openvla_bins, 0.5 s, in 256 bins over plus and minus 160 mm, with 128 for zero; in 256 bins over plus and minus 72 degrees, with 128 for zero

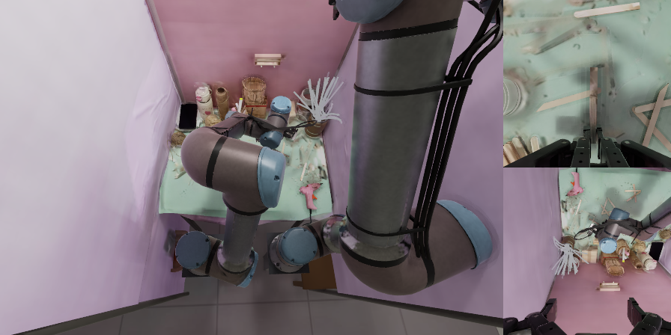R 213 -311 463, -4 -5 100, -100 0 -4, 88. L 104 -96 1118, -2 44 90, -49 78 -39, 9. Camera 999, 2 -44 -90

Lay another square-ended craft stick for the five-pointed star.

128 128 128 128 128 128 255 50 201 93 126 160 194 24
